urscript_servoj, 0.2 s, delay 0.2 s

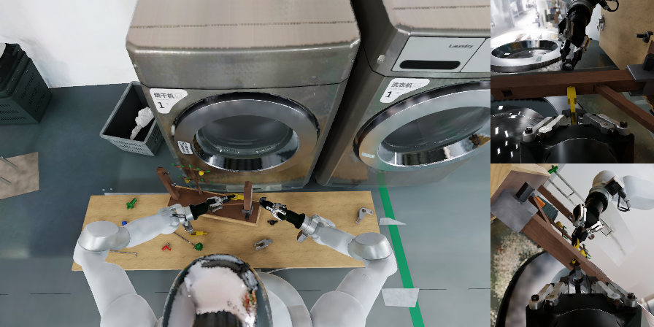R joints -12 50 -83 55 -46 -25 79, 478 -100 314, 42 88 23, -69 14 71, 25. L joints -1 -51 92 -67 31 -15 -57, 508 24 315, 37 -93 -2, 1 2 -100, 6. Camera 41 -41 1491, 47 1 -88, -3 -100 -2
servoj([-0.2130, 0.8670, -1.4455, 0.9607, -0.8048, -0.4372, 1.3825]) # right
rq_move(190) # right
servoj([-0.0259, -0.8853, 1.6144, -1.1628, 0.5469, -0.2603, -0.9929]) # left
rq_move(239) # left

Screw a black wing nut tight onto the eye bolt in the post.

rq_move(255) # right
servoj([-0.0253, -0.8962, 1.6130, -1.1721, 0.5408, -0.2478, -0.9816]) # left
rq_move(255) # left
